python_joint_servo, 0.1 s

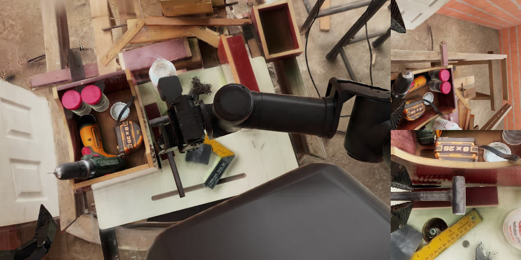R joints -32 -24 66 -97 -123 24 -72, 297 47 73, 2 26 -97, -7 -96 -26, 20. L joints 56 7 50 -160 26 47 -33, 267 348 295, 79 -18 -58, -23 -97 -2, 95. Camera 155 23 923, 19 -7 -98, -36 -93 0
right.servo_j([-0.561, -0.413, 1.148, -1.695, -2.153, 0.423, -1.250])
right.gripper.move(0.020)
left.servo_j([0.984, 0.117, 0.865, -2.792, 0.459, 0.823, -0.573])
left.gripper.move(0.095)

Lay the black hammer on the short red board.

right.servo_j([-0.564, -0.395, 1.167, -1.644, -2.130, 0.437, -1.213])
right.gripper.move(0.000)
